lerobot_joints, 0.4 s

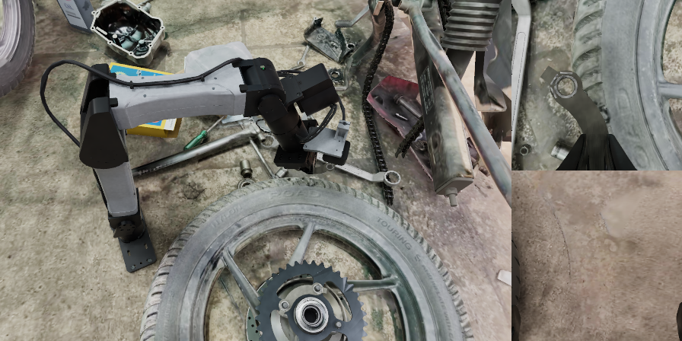R joints -13 77 98 -83 -7 -12, 277 -443 300, 47 1 -88, 1 -100 -1, 98. L joints -11 101 95 -60 12 30, 407 290 189, 36 -27 -89, -68 -74 -5, 13. Camera 152 13 771, 22 46 -86, 91 -42 0
{"right_j1.pos": -13.1, "right_j2.pos": 77.3, "right_j3.pos": 97.9, "right_j4.pos": -83.4, "right_j5.pos": -6.8, "right_j6.pos": -12.0, "right_grip.pos": 100, "left_j1.pos": -10.6, "left_j2.pos": 101.3, "left_j3.pos": 95.4, "left_j4.pos": -59.9, "left_j5.pos": 11.9, "left_j6.pos": 30.3, "left_grip.pos": 13}

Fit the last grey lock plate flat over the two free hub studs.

{"right_j1.pos": -13.1, "right_j2.pos": 77.3, "right_j3.pos": 97.9, "right_j4.pos": -83.4, "right_j5.pos": -6.8, "right_j6.pos": -12.0, "right_grip.pos": 100, "left_j1.pos": -32.8, "left_j2.pos": 97.3, "left_j3.pos": 99.7, "left_j4.pos": -65.0, "left_j5.pos": -3.8, "left_j6.pos": -5.4, "left_grip.pos": 8}
